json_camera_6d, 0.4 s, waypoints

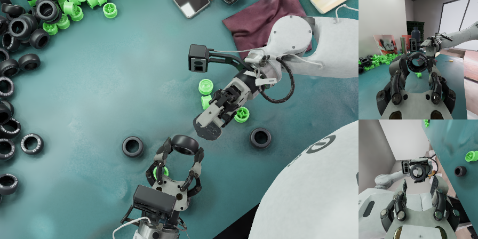R 41 16 781, -72 67 -18, 3 29 96, 65. L 9 52 767, 29 -96 -2, 95 29 -10, 49. Camera 961, 0 -28 -96
{"right": {"position": [0.041, 0.016, 0.781], "rotation": [-0.689, -0.688, 0.228, 0.031, 0.286, 0.958], "gripper": 0.065}, "left": {"position": [0.009, 0.052, 0.767], "rotation": [-0.103, -0.014, -0.995, 0.951, 0.290, -0.103], "gripper": 0.049}}

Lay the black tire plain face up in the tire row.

{"right": {"position": [0.034, 0.019, 0.776], "rotation": [-0.685, -0.682, 0.257, 0.011, 0.343, 0.939], "gripper": 0.065}, "left": {"position": [0.015, 0.048, 0.763], "rotation": [-0.122, 0.042, -0.992, 0.956, 0.273, -0.106], "gripper": 0.039}}
